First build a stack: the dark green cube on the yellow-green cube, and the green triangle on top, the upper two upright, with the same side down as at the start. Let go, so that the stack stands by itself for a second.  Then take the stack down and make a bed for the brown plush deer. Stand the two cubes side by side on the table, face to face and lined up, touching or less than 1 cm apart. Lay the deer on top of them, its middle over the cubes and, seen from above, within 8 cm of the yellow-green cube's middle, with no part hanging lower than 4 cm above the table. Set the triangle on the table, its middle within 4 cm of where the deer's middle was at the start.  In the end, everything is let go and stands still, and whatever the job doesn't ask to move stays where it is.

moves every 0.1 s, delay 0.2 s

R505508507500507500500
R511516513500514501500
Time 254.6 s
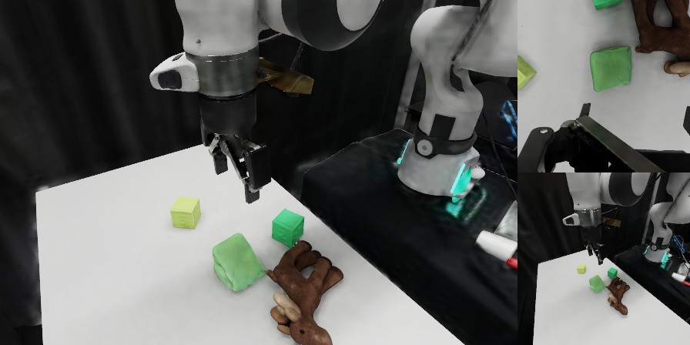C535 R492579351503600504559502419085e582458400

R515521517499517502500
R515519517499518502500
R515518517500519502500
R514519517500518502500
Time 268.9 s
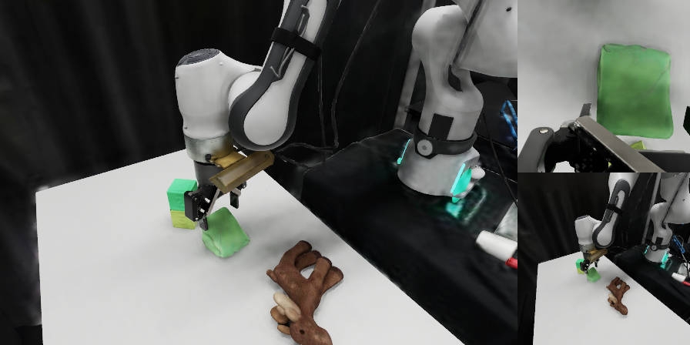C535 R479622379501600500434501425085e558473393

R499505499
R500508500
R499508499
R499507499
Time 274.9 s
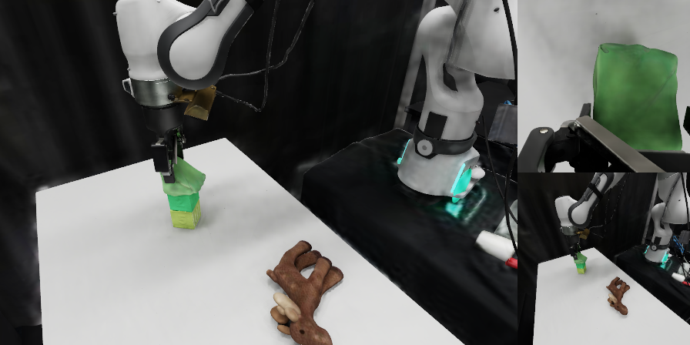C535 R453600395500600500500500400085e555473402

R502460501
R501476501
R501494501
R500506501
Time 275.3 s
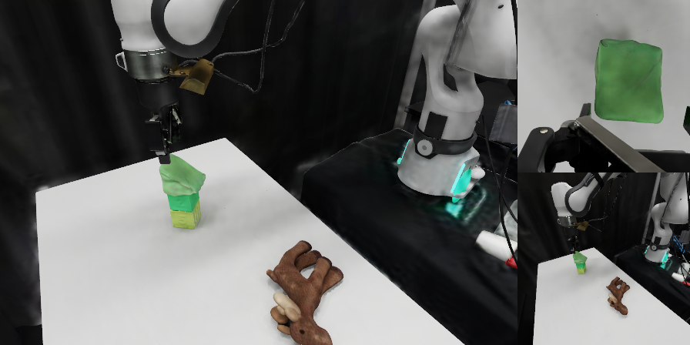C535 R453586394500600500500500400085e559469403

R499502501
R500498500
hold
hold
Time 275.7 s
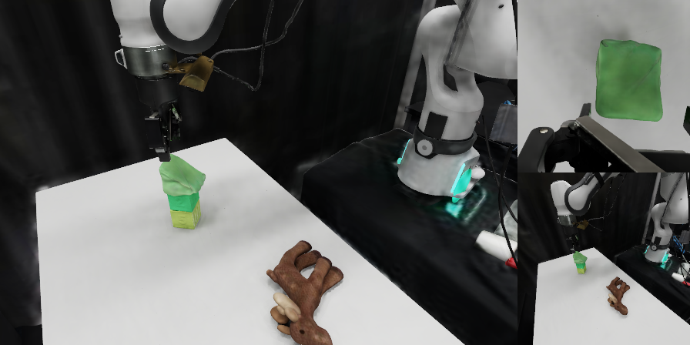C535 R453587395500600500500500400085e560469403

hold
hold
hold
hold
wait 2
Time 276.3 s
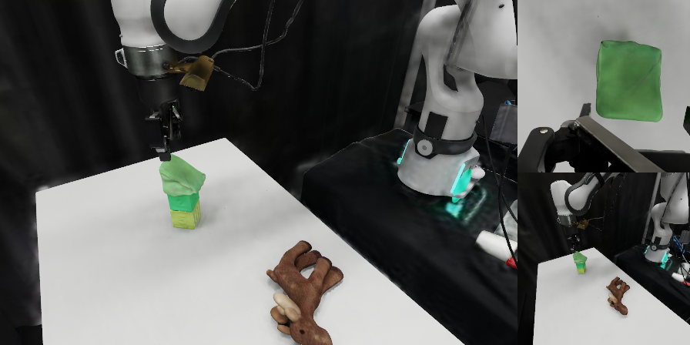C535 R454587395500600500500500400085e560469403

hold
hold
hold
hold
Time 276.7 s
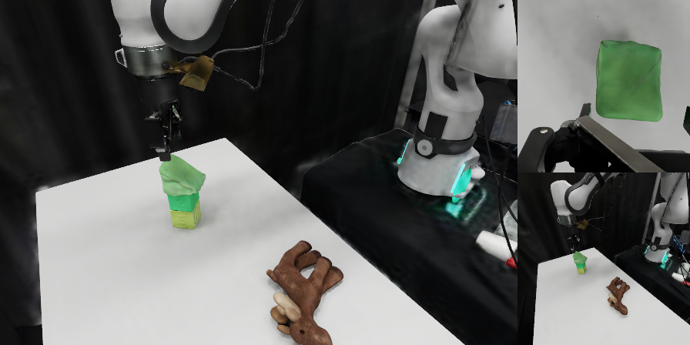C535 R454587395500600500500500400085e560469403

hold
hold
hold
hold
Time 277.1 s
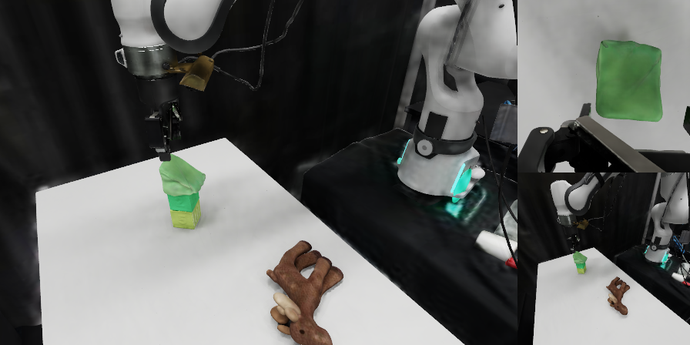C535 R454587395500600500500500400085e560469403

R501510501
R502519502
R501517501
R499512500
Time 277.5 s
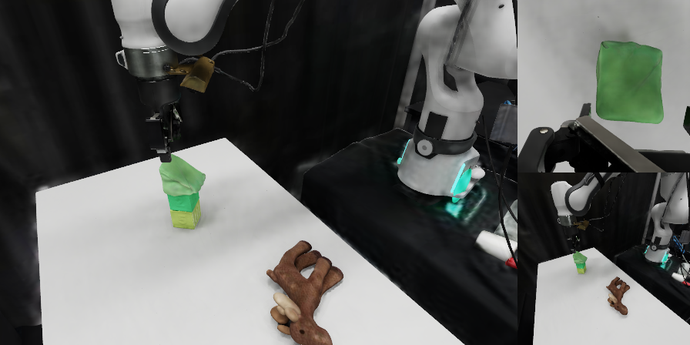C535 R454589395501600500500500400085e559469403

R499509499
R500513500
R499511500
R500506499
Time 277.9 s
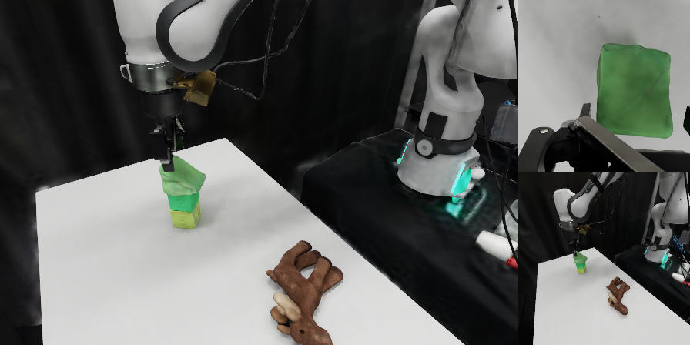C535 R454596395500600501500501400085e557471403

R500505499
R500507499
R500509500
R500507500
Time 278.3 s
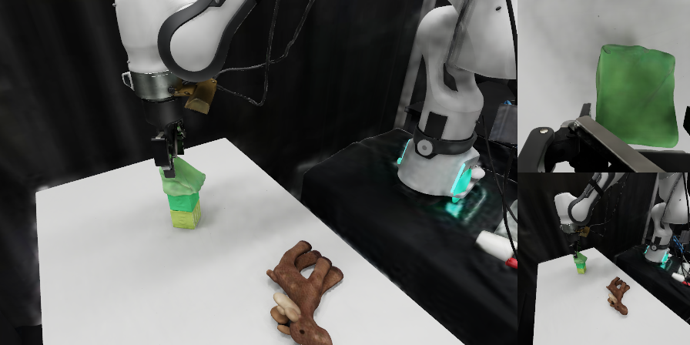C535 R454599395500600501500501400085e556472402

R500506500
R499503499499500500460
R500501499499500500460
R500499499499499500460
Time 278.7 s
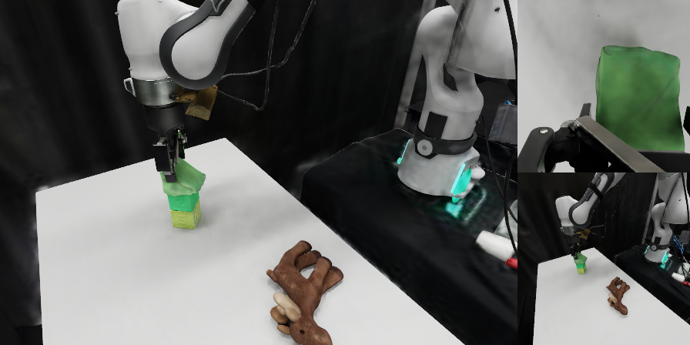C535 R454601395500600501500501400084e555473402

R500500500499499500460
R500500500499500500460
R500500500500500500460
R501500500500500500460
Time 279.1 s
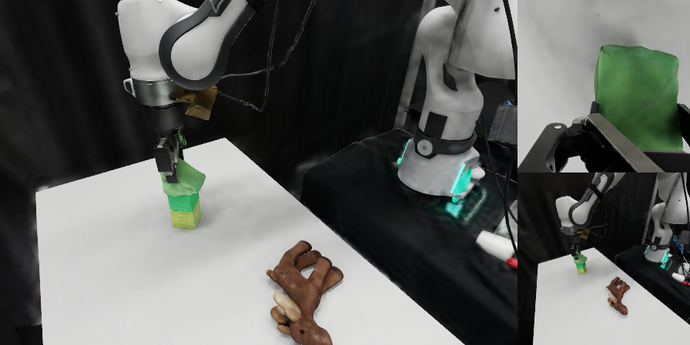C535 R454601395500600500500500400071e555473402

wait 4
R503488498500496500490
R505477496500491500490
R516476490500486500490
R525487485500482499490
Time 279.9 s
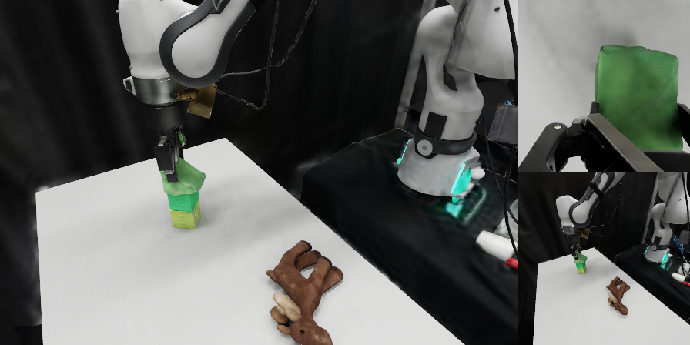C535 R454598395500600500504500400071e556472402

R530500482500481500490
R527502482500481501490
R528503484501481501490
R528504483501481500490
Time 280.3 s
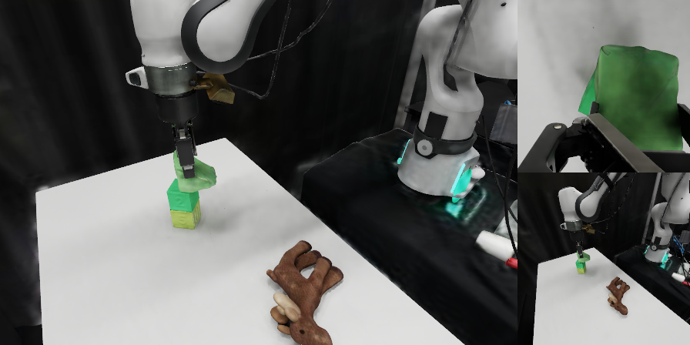C535 R464594388501600499530499405071e564466403

R527506482500481500490
R526507483500482500490
R525511485500482501490
R525515484500481501490
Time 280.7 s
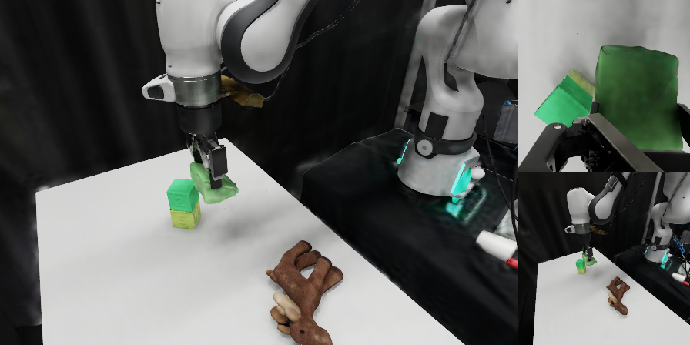C535 R477596380501600500558499419071e570463403

R521520486500481501490
R518523488500481500490
R513527491500481500490
R510531493500481500490
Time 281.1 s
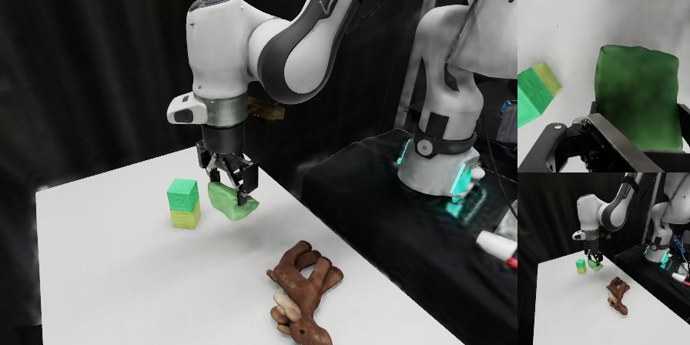C535 R486603374500600500577500436071e571462402

R506532495500482501490
R504529496500484500490
R501520498500489500490
R499515499500492500490
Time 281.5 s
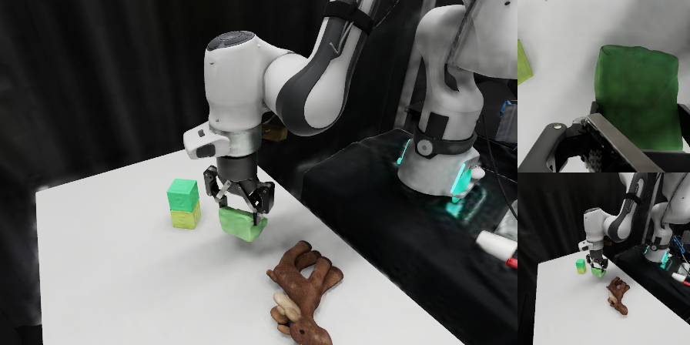C535 R491615371500600500591500459071e566466399

R498513500500492501490
R499515499500493500490
R498513500500495500490
R498509499500496500490
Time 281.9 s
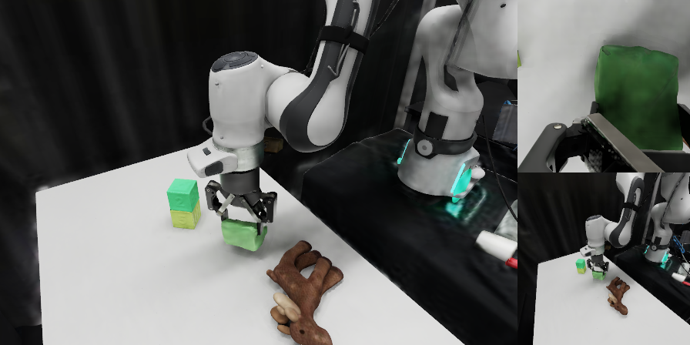C535 R492622371500600500596500471071e562469398

R498505499
R499505499
R498506500
R498508500
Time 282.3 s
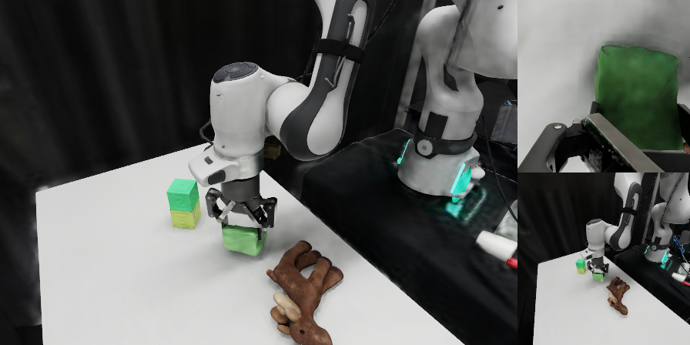C535 R492625371500600500597500476071e559471398

R498509500
R498505500500499500515
R498501500500499500515
R498500500500500500515
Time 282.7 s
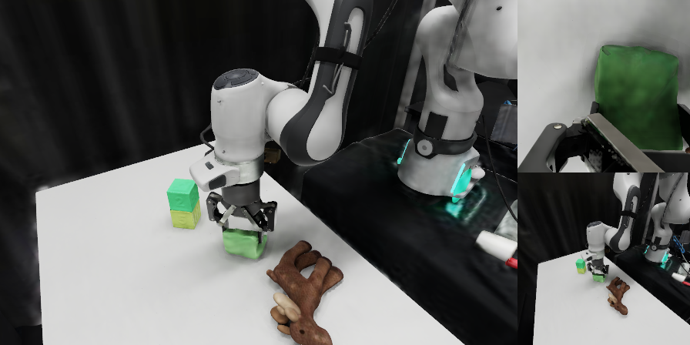C535 R492628371501600500597499476071e557472397

R499500500500500500509
hold
hold
hold
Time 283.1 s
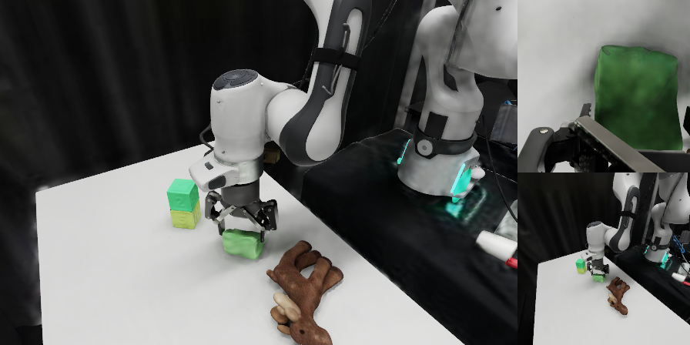C535 R491628371500600500597500476085e558472398

R499485500
R499470500
R495456505500499500500
R491455509500498499500
R482468514500498499500
R478478515500498499500
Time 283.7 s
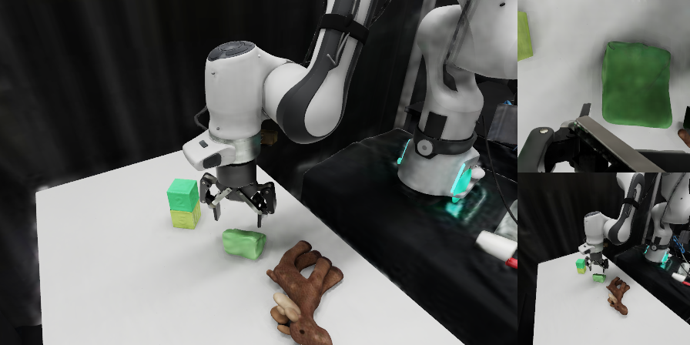C535 R488613373500600500597500478085e565466401

R476487516500498500500
R475489517500498500500
R473491517500498500500
R472492517499498499500
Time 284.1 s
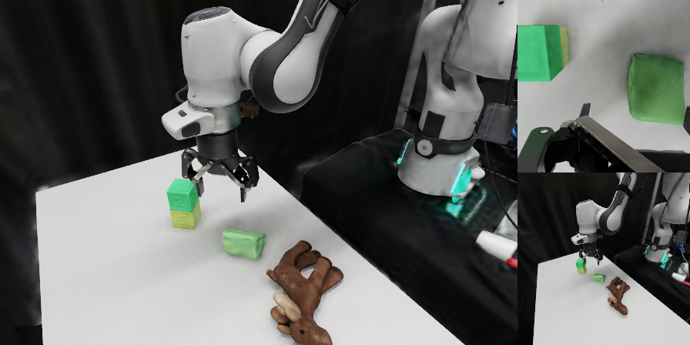C535 R480605379500600500598500480085e566465404

R472494518499498499500
R472494517
R483497509500499500500
R486499507
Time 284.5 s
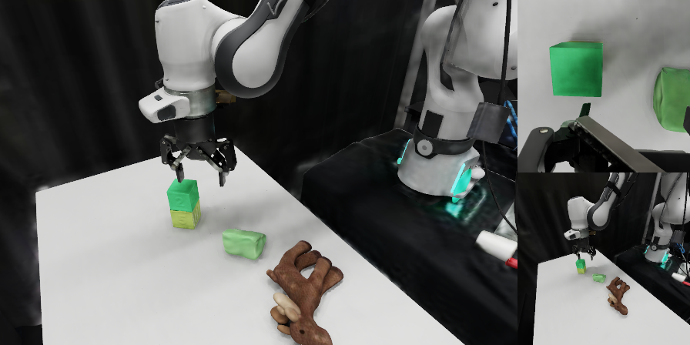C535 R467602388500600500599500483085e562467406

R486499508500498500500
R482499512
R489500508
R493503503
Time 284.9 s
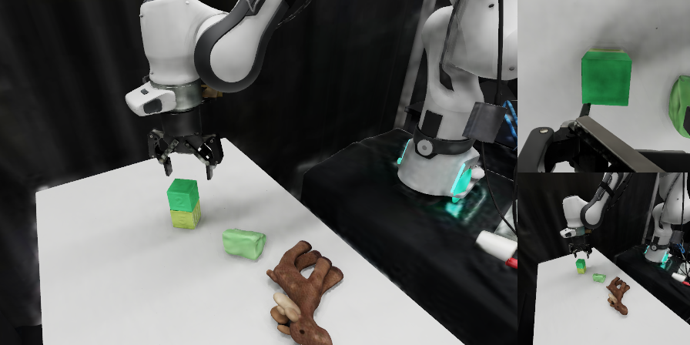C535 R461601392500600500599500485085e559469407

R494505502
R492506504500499500500
R493506504
R494504503
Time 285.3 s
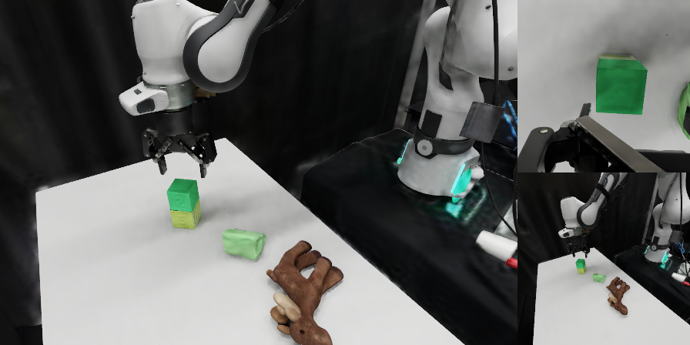C535 R458602393500600500599500485085e557471407

R495504503
R494504503
R495503502
R497502500
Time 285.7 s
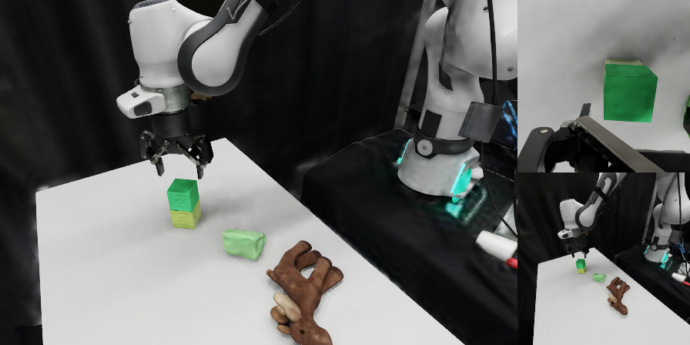C535 R456604395500600500599500486085e555472408

hold
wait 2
R500509500
R501517500500502500500
R501516500
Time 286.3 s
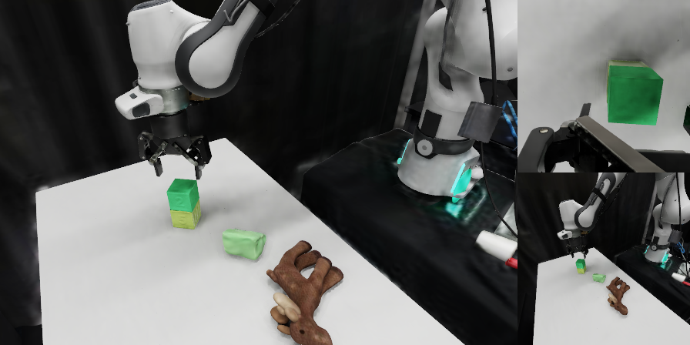C535 R455605395500600500599500486085e553474408

R500511500
R500507500
R500510500
R500511500
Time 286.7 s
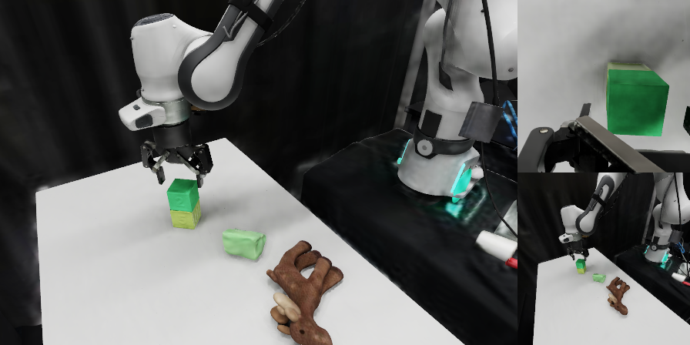C535 R456611395500600500599500485085e551476407

R500507500
R500505500500500500460
R500506500500500500460
R499508500500500500460
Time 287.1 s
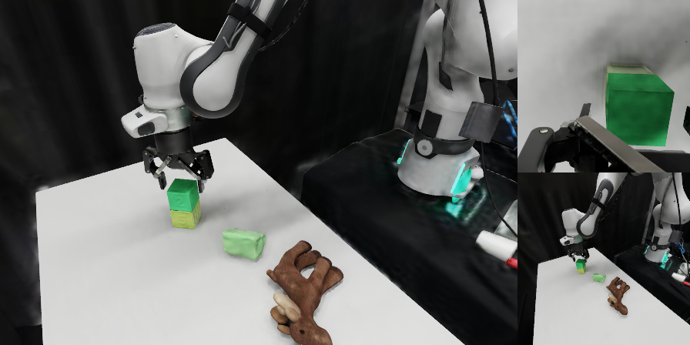C535 R456614395500600500599500485084e549477407

R499506500500500500460
R499502500500500500460
R500499500500500500460
R501500500500500500460
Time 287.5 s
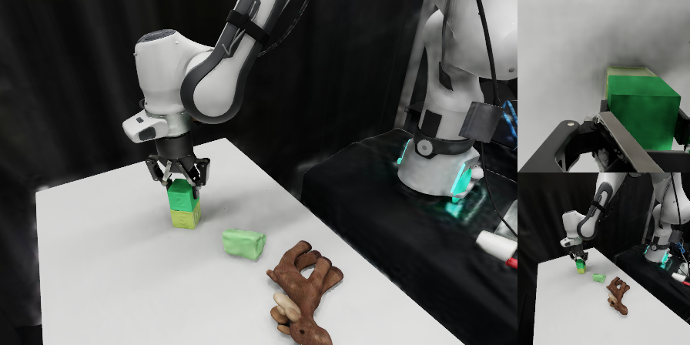C535 R456616395500600500599500485052e548478407

R501500500500500500460
R501500500500500500460
hold
R499493493
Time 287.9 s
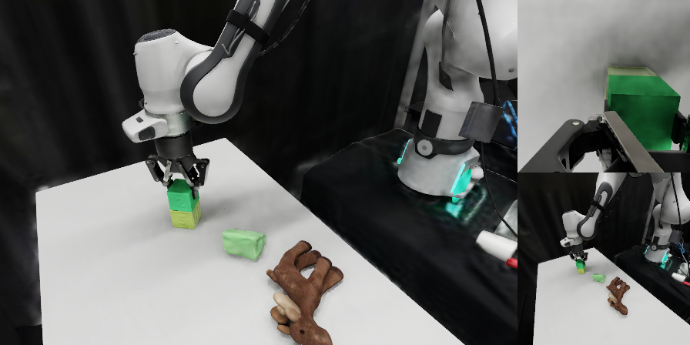C535 R456616395500600500599500485049e549478407

R498486485
R496488474
R495495470
R493506470
R492510472
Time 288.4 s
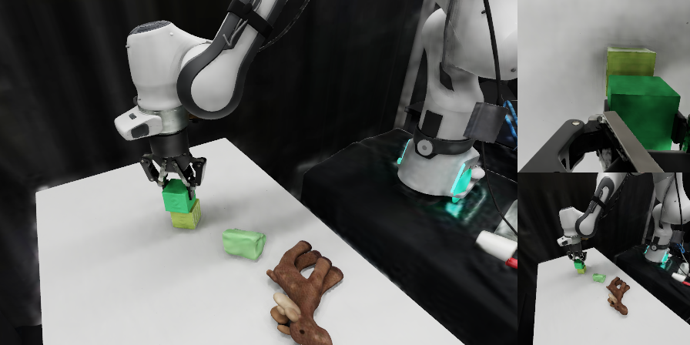C535 R455612388500600500599500485049e549477405

R495519485
R497524496
R498522502
R497515502
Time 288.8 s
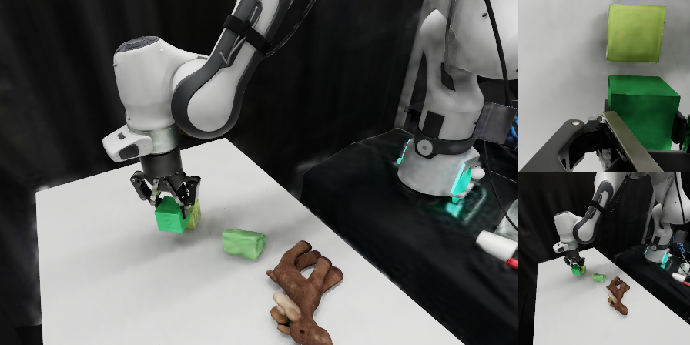C535 R454618378501600500599499485049e546482401

R498511502
R498512503
R498511503
R498508502
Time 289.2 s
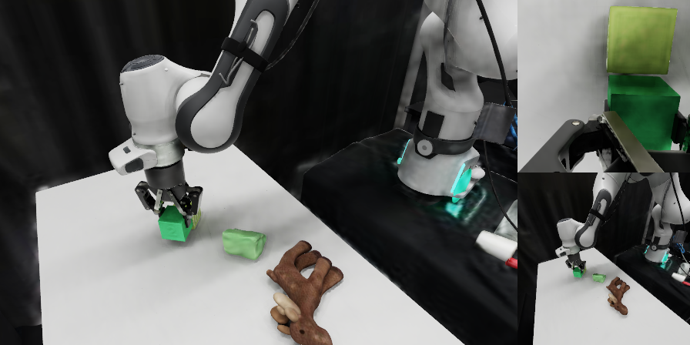C535 R454624379501600500599499484049e543485401

R498506501
R498508501
R498508501
R498506501
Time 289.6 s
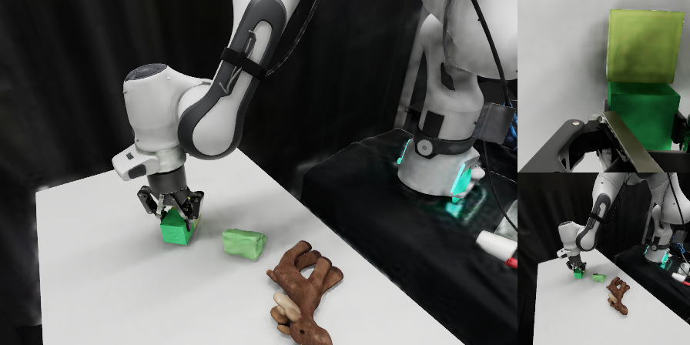C535 R454628380501600500599499484049e542487401

R497503501500500500536
R497501500500500500536
R498500500500500500536
R499500500500500500529
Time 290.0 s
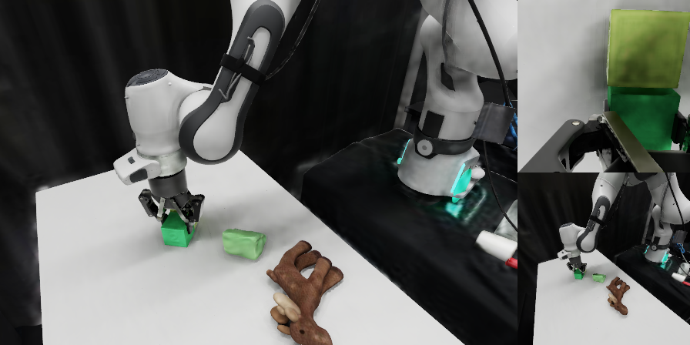C535 R454630380500600500599500484052e541488401

R499500500500500500521
R499500500500500500512
hold
hold
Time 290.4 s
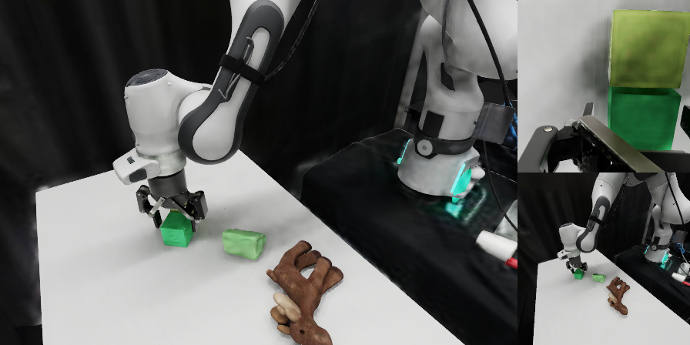C535 R453630380500600500599500484086e541488401

hold
R501486499
R501471499
R511462494
R520466490500502500500
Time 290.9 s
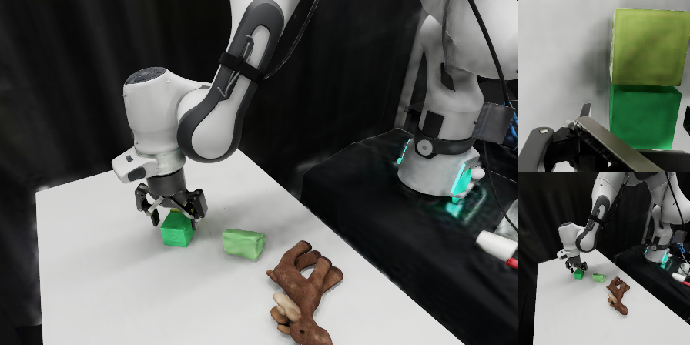C535 R453625380500600500599500485085e543486401

R527481484
R527487483
R528493483
R528495484500502500500
